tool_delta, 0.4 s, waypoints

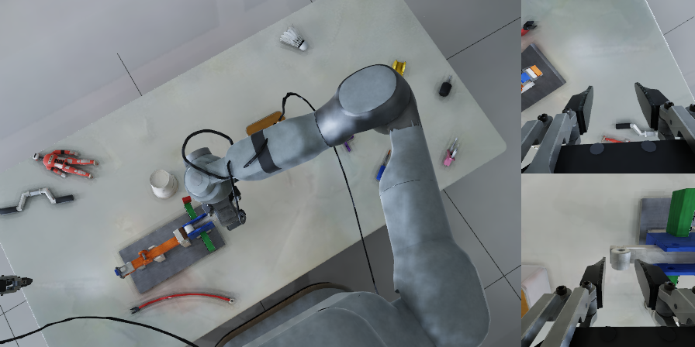R -92 1227 220, -1 100 1, -86 0 -50, 33. L -561 1176 37, 21 97 12, -98 21 0, 44. Camera 1365, 0 97 24, 100 0 0

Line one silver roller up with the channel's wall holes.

R502500506500500500467 L499499500500500500501
